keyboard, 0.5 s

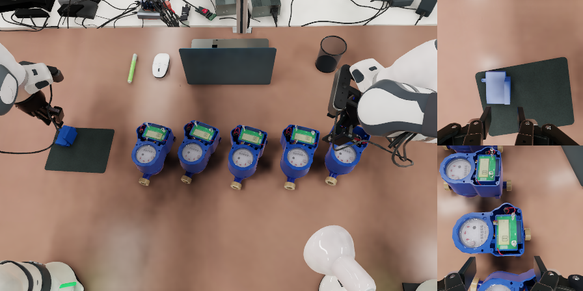R 260 770 410, -36 93 10, 29 1 96, 74. L -552 828 484, 0 100 0, 97 0 -25, 36. Camera 957, -5 90 43, 100 5 0

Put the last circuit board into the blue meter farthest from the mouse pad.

L> f41 w5 x1
